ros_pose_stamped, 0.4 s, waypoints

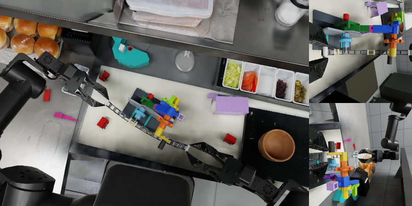R 229 -116 253, 29 91 -29, 95 -30 0, 23. L 338 230 178, -24 -77 -59, -96 30 0, 24. Camera 153 -9 1110, 23 6 -97, 23 -97 0
right_pose: {position: {x: 0.2285, y: -0.1161, z: 0.2532}, orientation: {x: -0.648, y: -0.473, z: -0.481, w: 0.354}}
right_gripper: {position: 0.0234}
left_pose: {position: {x: 0.3381, y: 0.2304, z: 0.1781}, orientation: {x: 0.529, y: -0.717, z: 0.268, w: 0.366}}
left_gripper: {position: 0.0236}

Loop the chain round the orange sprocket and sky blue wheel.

right_pose: {position: {x: 0.2447, y: -0.1196, z: 0.2534}, orientation: {x: -0.649, y: -0.475, z: -0.479, w: 0.352}}
right_gripper: {position: 0.0103}
left_pose: {position: {x: 0.3538, y: 0.2255, z: 0.1799}, orientation: {x: 0.529, y: -0.717, z: 0.269, w: 0.365}}
left_gripper: {position: 0.0104}
